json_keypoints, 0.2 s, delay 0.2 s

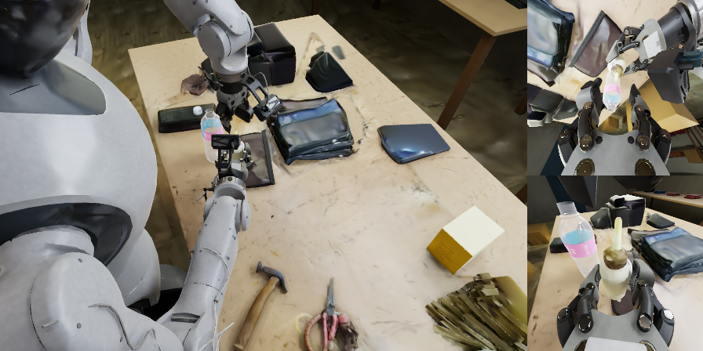R 332 250 120, 37 92 -11, 93 -37 1, 51. L 331 245 222, 1 0 -100, -85 -53 0, 44. Camera 173 -413 831, 22 59 -78, 94 -34 0
{"right": {"points": [287.4, 139.4, 132.5, 298.9, 263.3, 119.6, 364.8, 236.9, 120.0]}, "left": {"points": [330.5, 245.6, 341.8, 303.9, 228.3, 221.6, 358.5, 262.7, 221.9]}}

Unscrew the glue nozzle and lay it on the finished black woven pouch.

{"right": {"points": [287.5, 139.9, 133.0, 306.8, 260.8, 120.4, 357.1, 240.6, 120.6]}, "left": {"points": [329.5, 244.5, 319.8, 303.2, 226.9, 199.6, 357.8, 261.4, 200.0]}}
